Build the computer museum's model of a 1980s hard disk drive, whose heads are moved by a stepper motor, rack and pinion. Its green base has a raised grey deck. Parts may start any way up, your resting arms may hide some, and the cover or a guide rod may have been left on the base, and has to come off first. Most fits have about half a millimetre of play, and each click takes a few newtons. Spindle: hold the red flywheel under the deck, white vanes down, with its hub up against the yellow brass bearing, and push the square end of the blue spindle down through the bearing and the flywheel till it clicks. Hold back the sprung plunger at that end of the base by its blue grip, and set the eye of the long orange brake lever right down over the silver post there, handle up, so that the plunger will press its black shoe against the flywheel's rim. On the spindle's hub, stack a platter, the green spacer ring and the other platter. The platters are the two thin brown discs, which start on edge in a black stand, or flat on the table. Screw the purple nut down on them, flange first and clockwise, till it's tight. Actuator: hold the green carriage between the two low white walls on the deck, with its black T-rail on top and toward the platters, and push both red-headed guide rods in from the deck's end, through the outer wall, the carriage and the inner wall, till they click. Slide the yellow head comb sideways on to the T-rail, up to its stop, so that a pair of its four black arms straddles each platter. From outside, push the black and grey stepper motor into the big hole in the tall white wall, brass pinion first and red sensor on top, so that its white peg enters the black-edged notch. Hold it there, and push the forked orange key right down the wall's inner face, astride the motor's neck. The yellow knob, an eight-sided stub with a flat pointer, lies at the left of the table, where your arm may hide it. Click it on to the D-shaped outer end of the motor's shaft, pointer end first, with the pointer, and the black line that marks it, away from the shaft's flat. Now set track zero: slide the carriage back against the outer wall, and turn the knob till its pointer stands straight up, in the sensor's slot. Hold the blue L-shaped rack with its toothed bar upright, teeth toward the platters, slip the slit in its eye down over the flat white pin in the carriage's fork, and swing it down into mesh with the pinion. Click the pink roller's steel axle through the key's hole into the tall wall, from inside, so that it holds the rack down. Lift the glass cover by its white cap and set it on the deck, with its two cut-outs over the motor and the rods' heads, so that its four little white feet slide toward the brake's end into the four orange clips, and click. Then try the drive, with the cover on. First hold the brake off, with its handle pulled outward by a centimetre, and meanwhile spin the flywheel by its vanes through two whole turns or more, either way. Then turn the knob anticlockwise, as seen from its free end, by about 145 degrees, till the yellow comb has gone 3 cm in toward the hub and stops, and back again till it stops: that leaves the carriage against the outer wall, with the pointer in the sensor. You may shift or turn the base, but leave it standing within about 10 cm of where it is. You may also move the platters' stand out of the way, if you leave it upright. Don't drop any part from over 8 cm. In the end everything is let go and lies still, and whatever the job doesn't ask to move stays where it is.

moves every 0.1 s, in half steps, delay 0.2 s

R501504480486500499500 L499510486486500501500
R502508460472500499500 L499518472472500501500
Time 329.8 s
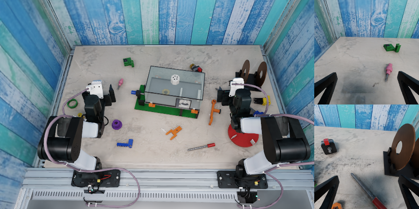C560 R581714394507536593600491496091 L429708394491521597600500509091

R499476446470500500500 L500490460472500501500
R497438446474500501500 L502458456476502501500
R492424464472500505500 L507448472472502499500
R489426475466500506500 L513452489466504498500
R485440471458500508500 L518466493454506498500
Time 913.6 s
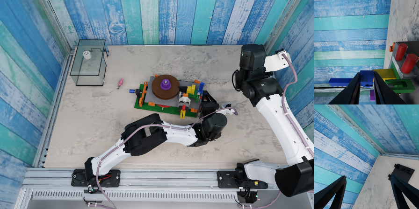C560 R593649386558526577546568443068 L547697376495501600497600499019

L490516497502494492490
L490510497502494492490
L490506497502494492490
L490504497502494492490
L490504497502494492490
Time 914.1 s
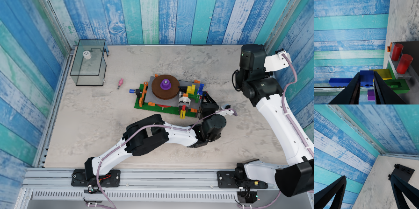C560 R593649386558526577546568443068 L547699376495501600497600499019

L490504497502494492490
L492504498502496492490
L494504500502498494490
hold
hold
hold
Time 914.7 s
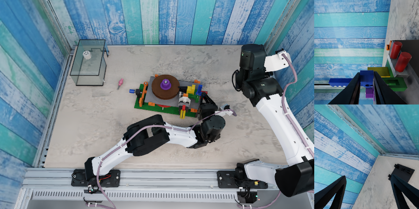C560 R593649386558526577546568443068 L546700376493500600500600500019

hold
hold
hold
L502504498
L502508496498498502490
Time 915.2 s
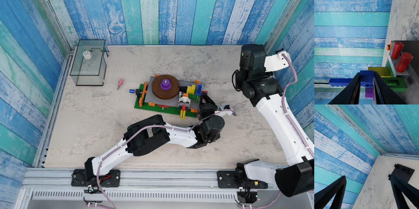C560 R593649386558526577546568443068 L546700376493500600502600501019

L504510494
L506510494
L506510496
L506504498
L506500500
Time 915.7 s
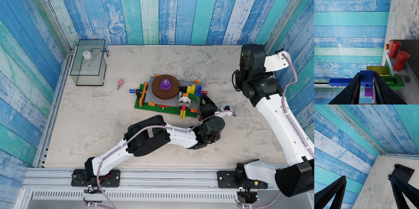C560 R593649386558526577546568443068 L546701375492500600500600500019

L506498500
L506498500
L506496500
L504496500
L502496500
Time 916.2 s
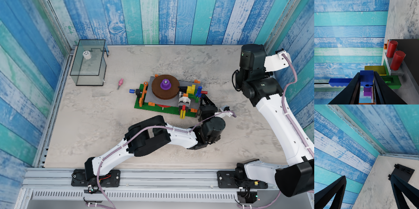C560 R593649386558526577546568443068 L546702375492500600500600500019

hold
hold
hold
L500500500
L500502500
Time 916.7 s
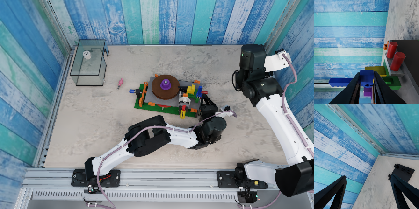C560 R593649386558526577546568443068 L546701375492501600500600499019

L500506498
L502510498
L502510498
L500506500
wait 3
L500502502
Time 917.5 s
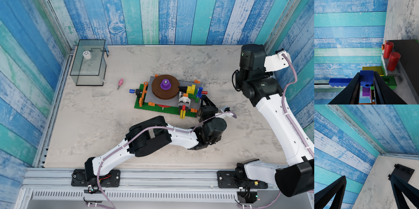C560 R593649386558526577546568443068 L546703375492501600499600499019

L500508502502500494490
L500514502
L500516502502500496490
L498514502
L498504502
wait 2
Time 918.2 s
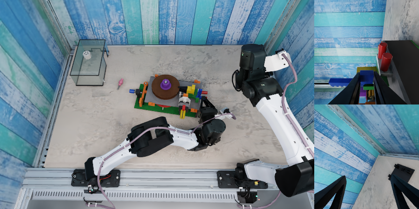C560 R593649386558526577546568443068 L547706375492500600500600500019

hold
hold
L498508502498500492490
L500516502497500482490
L498516500494500470490
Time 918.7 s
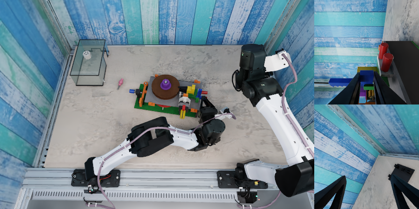C560 R593649386558526577546568443068 L547706375492500600502600500019

L496516500490500463490
L492516500488502463490
L492514500486504463490
L494506502486504463490
L494496502488506465490
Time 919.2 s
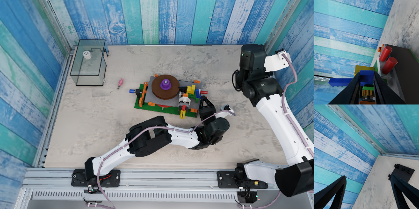C560 R593649386558526577546568443068 L546704375490503599527596500019

L494496502486506461490
L494496502486508457490
L492494502484508453490
L492492502484508451490
L490494501483510447490
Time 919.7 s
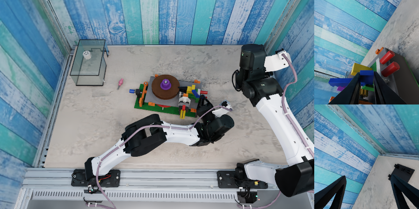C560 R593649386558526577546568443068 L546703375492509599551586497019

L490494501483510445490
L490494499483510441490
L490494499483510439490
L490494499481510439490
L490496499481512439490
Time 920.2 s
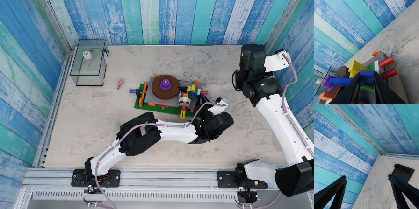C560 R593649386558526577546568443068 L544701375496515599575566493019

L490496501481512437490
L488498501481510437490
L490498499483510443490
L492500500484508451490
L494500500488508467490
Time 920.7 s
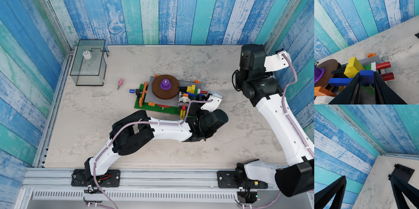C560 R593649386558526577546568443068 L542700375505520598593535488019

L498502500489508479490
L498502500491510488490
L500502500490510491490
L500502498490510491490
L500502498490510493490
